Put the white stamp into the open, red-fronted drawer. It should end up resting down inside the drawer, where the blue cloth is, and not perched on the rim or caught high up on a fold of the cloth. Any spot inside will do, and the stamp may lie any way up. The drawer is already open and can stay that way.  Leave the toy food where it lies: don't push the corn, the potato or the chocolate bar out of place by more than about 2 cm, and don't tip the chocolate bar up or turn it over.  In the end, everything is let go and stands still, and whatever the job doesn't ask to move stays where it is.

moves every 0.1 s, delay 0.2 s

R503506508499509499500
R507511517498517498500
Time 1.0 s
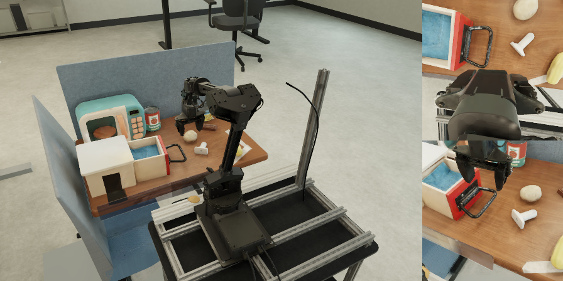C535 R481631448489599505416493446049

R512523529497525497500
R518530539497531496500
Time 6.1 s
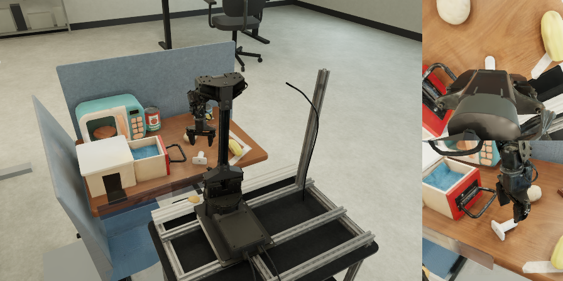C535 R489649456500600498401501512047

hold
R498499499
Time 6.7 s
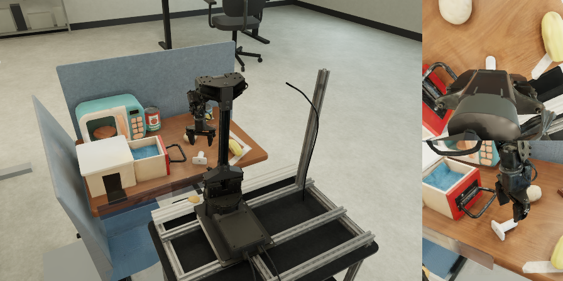C535 R489649456500600499401500512047

R500512499
R499523499
R500528498
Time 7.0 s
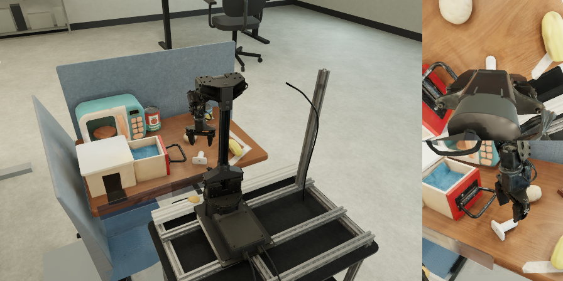C535 R488649456500600500401500512047

R500529497
R500523497
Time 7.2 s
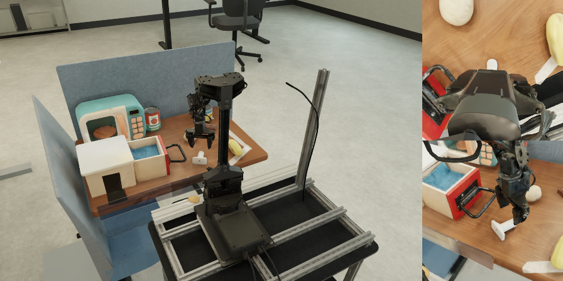C535 R488653457499600503401499511047

R501519498
R501511499498501499460
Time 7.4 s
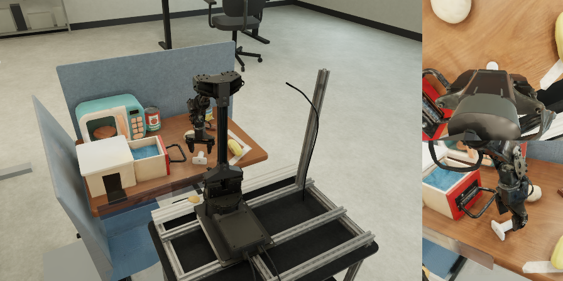C535 R488658457499600502401499510047

R500505498498501499460
R500502498499501500474
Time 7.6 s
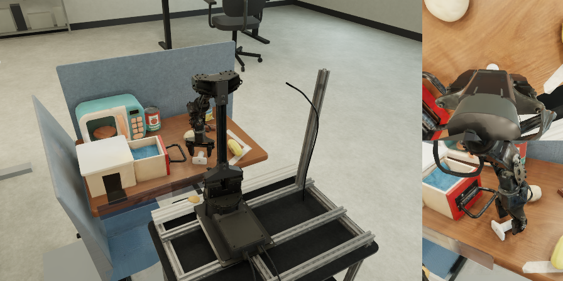C535 R488661456499600501400499510034

R500502499499501500489
R501502499499501500490
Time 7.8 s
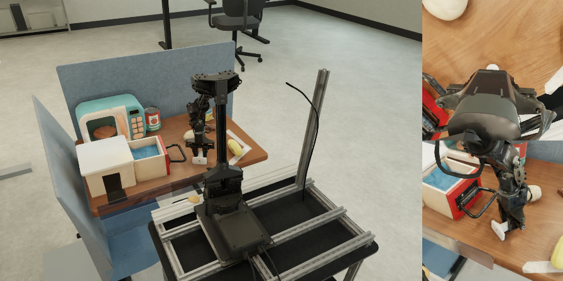C535 R488661456499600501400499510019

R501502499499501499490
R500493499
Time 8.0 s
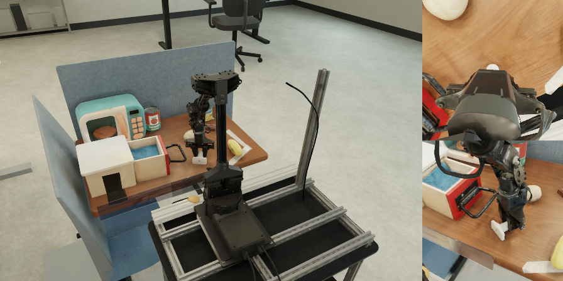C535 R488661456499600501400499510018

R500484499
R497472500
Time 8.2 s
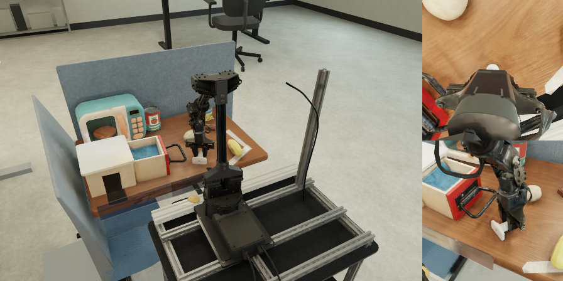C535 R488661456499600501401499511018

R494464501
R493466503503500502490
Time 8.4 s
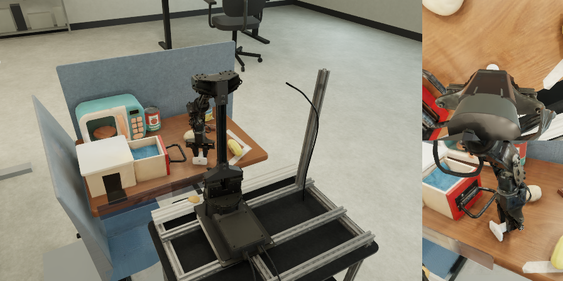C535 R488658454501600497401501511018

R493473502
R496485501
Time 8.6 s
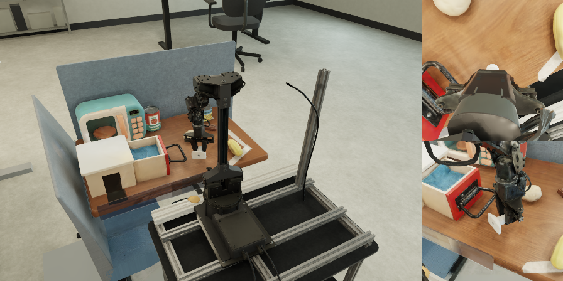C535 R487653455501600498401501510018

R497493502
R498496501
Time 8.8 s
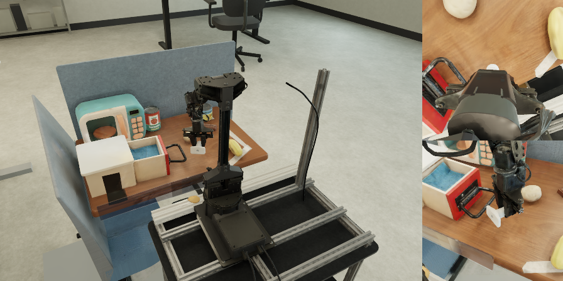C535 R486648455500600499400500509018

R499497501
R500497501
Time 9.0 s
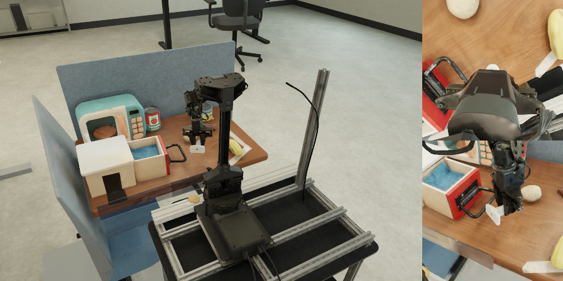C535 R486648455500600499400500509018

R499496502
R499497501
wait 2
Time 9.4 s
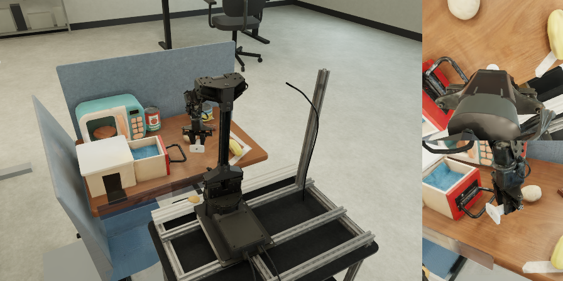C535 R486648455500600500400500509018

hold
hold
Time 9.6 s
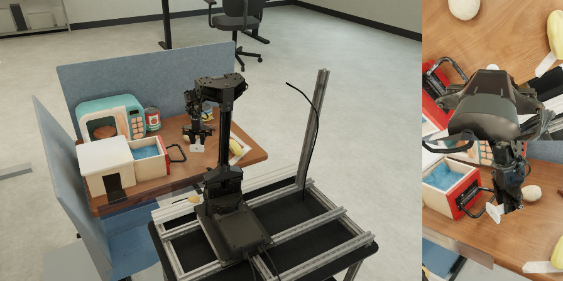C535 R486648455500600500400500510018

R495487499500507500490
R491474497500515500490
R472463493502520500490
R457457487501524500490
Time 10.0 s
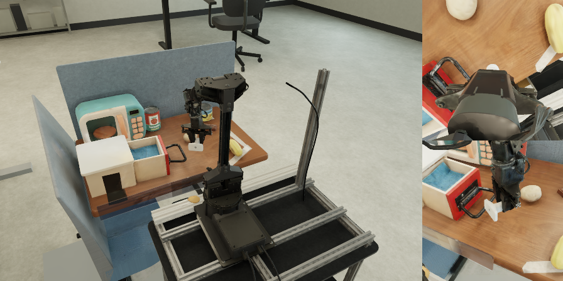C535 R485644454500600499402500519018

R442467483502523500490
R435479480502523500490
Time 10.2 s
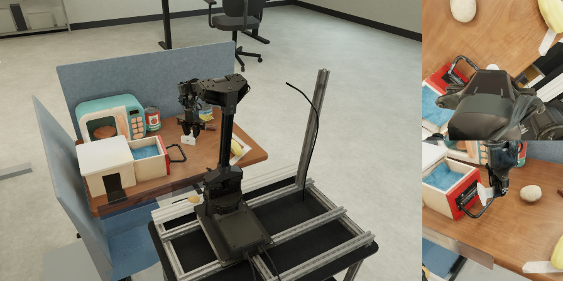C535 R476634452499600498410500543018

R438502479500520500490
R445521481499518499490
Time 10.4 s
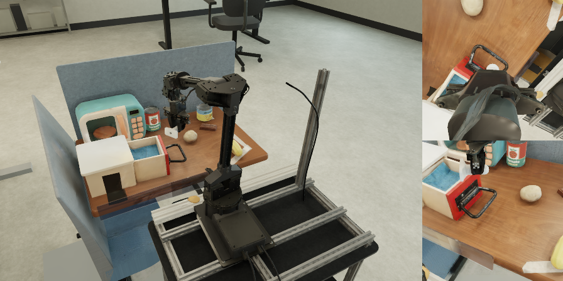C535 R467629450498600501419498558018

R466537487498513498490
R481543493498506499490
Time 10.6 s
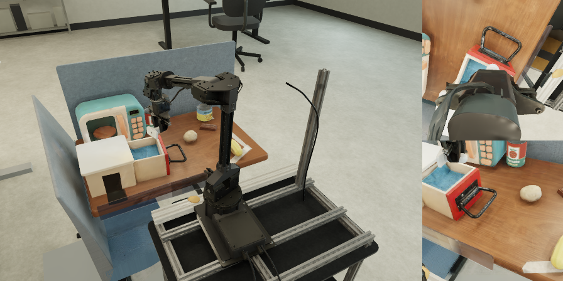C535 R454631445499600501433499574018

R493539497499503499490
R499536497
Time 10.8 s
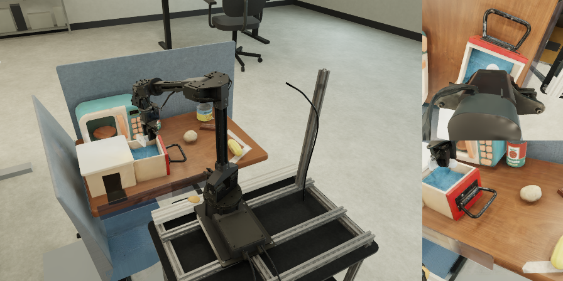C535 R448637444498600503436497577018

R501526498
R502520499
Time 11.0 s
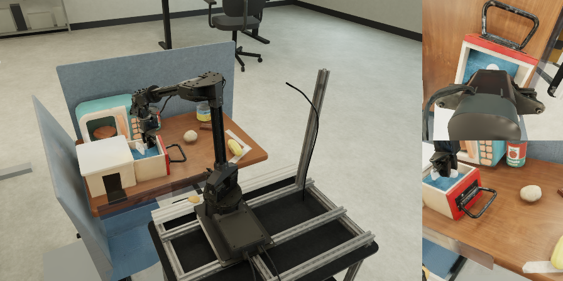C535 R448644444498600502437497578018

R501511499
R501506500
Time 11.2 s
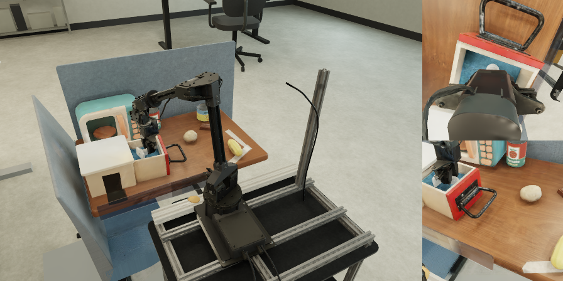C535 R448647444499600502437498577018

R501504500
R501504500
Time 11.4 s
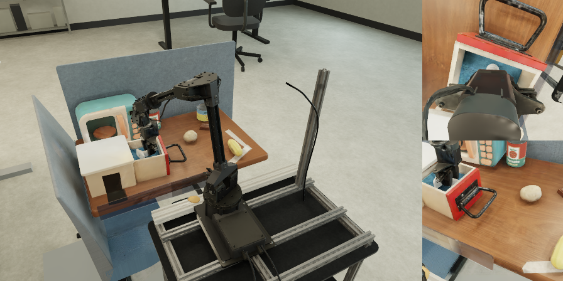C535 R448648444499600502437498577018

R501505499
R501504500
R501503500
R501502500
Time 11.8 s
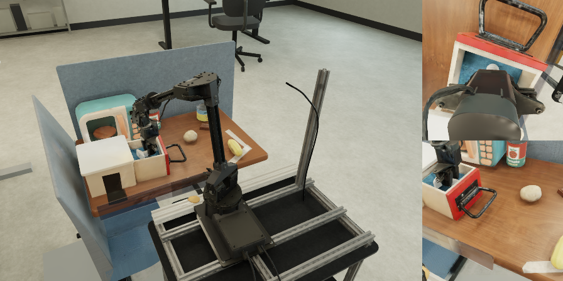C535 R448648444499600502437498577018

R501502500
hold
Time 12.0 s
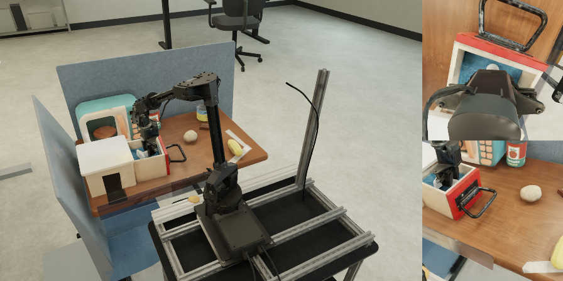C535 R448648444499600502437498577018

hold
R501501499499500500516
R500501500500500500516
R500500500500500499512
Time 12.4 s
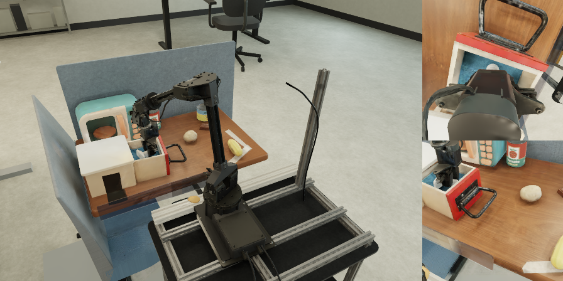C535 R448648444499600501437498577020

hold
hold
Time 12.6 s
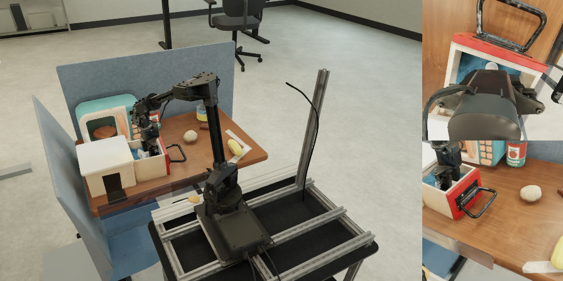C535 R448649443500600501437500577032

hold
hold
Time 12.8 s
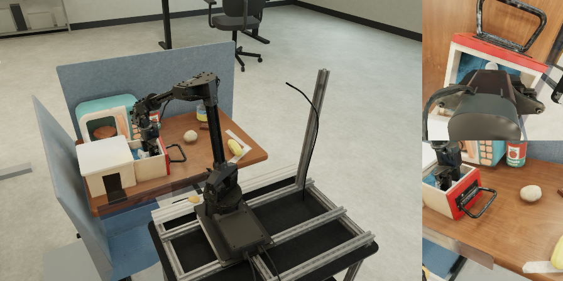C535 R448649443500600501437500577034

R500488500
R500477501
R499461501501500501515
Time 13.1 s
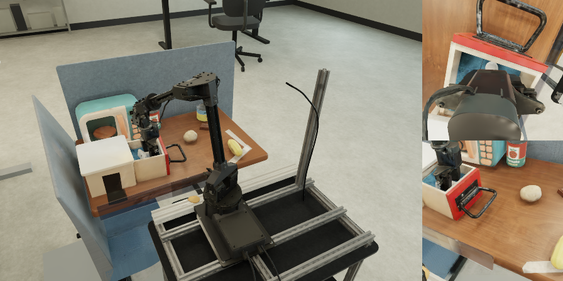C535 R448649443501600500437500578034

R499449501501499502515
R499455501502499502508
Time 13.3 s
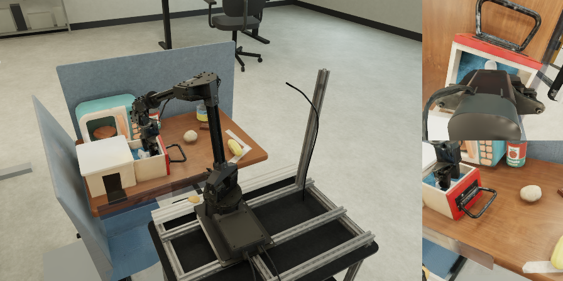C535 R449645443502600499437502578037

R499466501
R499481500
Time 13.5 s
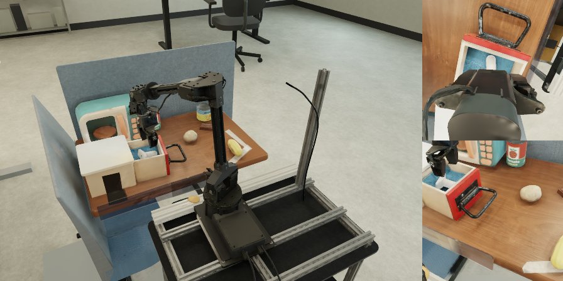C535 R448634443501600500438501579048

R499491500
R500496500
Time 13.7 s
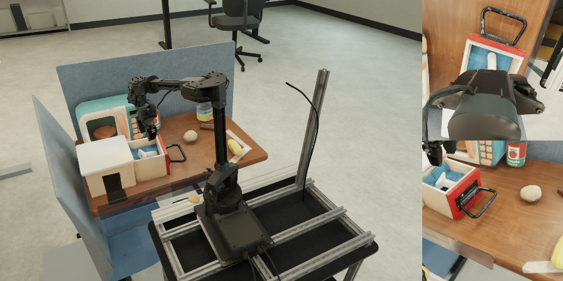C535 R448631443501600500439500579048

R501497500
R500497500
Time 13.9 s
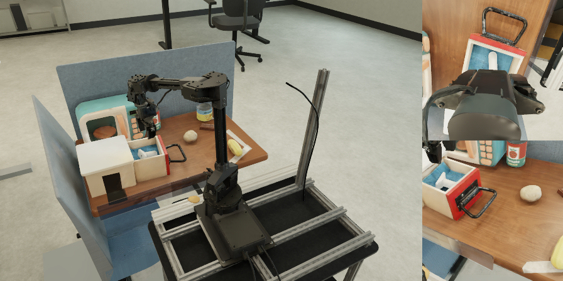C535 R448630444501600501439500579048

R500496499
R500497500
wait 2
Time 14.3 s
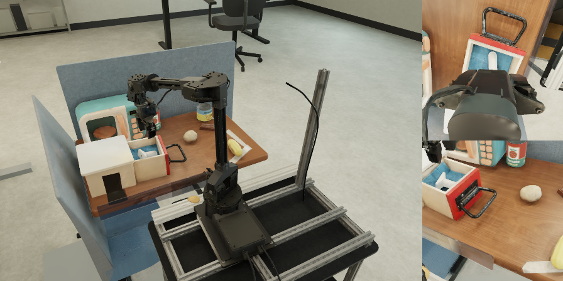C535 R448629444501600501439500579048

hold
hold
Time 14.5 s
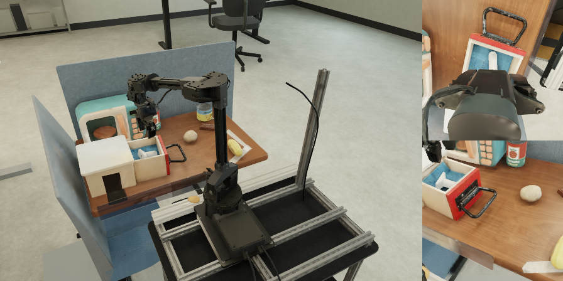C535 R448629444500600501438500579048

hold
hold
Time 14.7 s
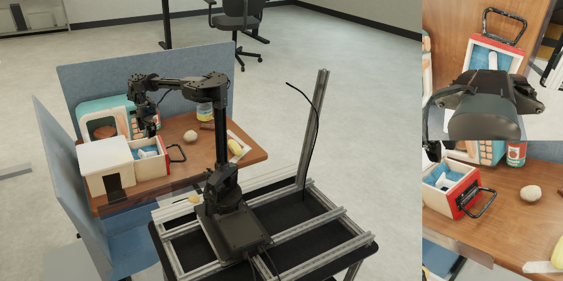C535 R448629444500600501438499579048

hold
hold
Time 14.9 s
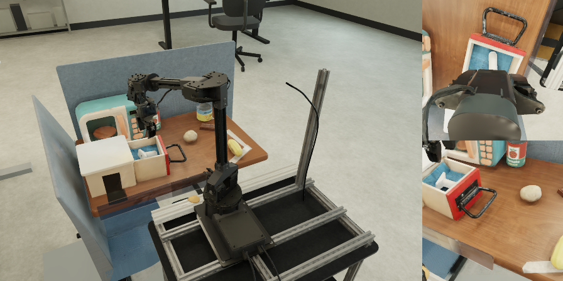C535 R448629444500600501438499579048

hold
hold
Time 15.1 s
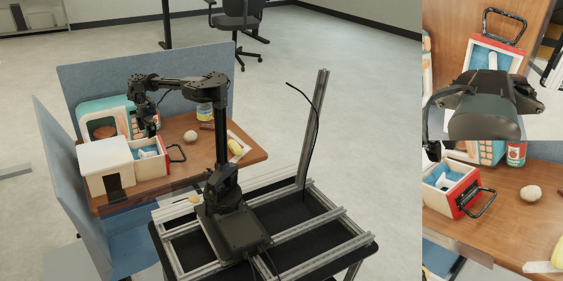C535 R448629444500600501438499579048

hold
hold
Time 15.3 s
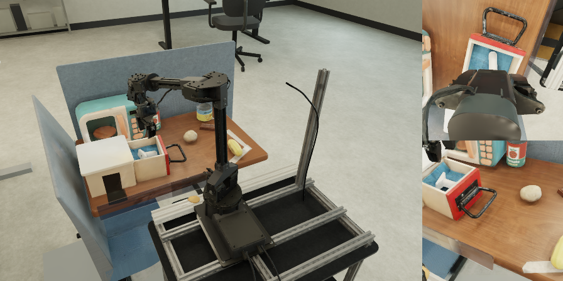C535 R448629444500600501438499579048

hold
hold
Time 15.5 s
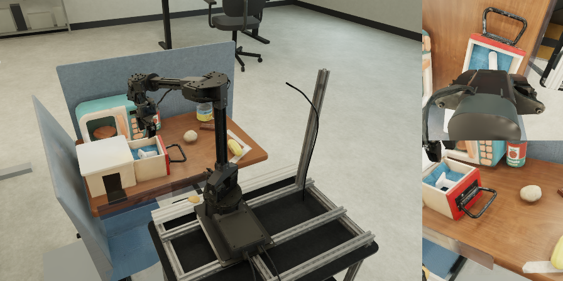C535 R448629444500600501438499579048

done
